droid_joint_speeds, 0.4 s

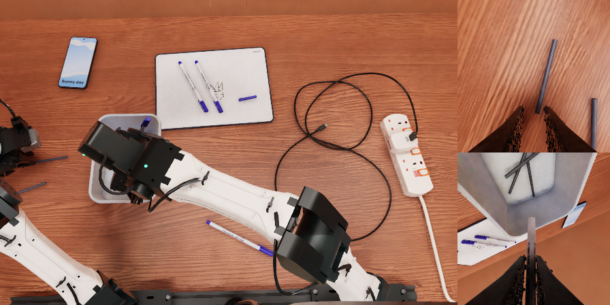R joints 64 125 112 -45 26 -110, 320 201 170, 63 22 -75, 14 91 39, 8. L joints 44 137 107 -70 22 116, 341 492 22, 16 -38 -91, -94 -35 -1, 19. Camera 7 24 905, 35 -1 -93, -3 -100 0

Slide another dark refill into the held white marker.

[0.00, 0.00, 0.00, 0.00, 0.00, 0.00, 0.98, 0.00, 0.00, -0.02, 0.03, 0.00, 0.01, 0.80]
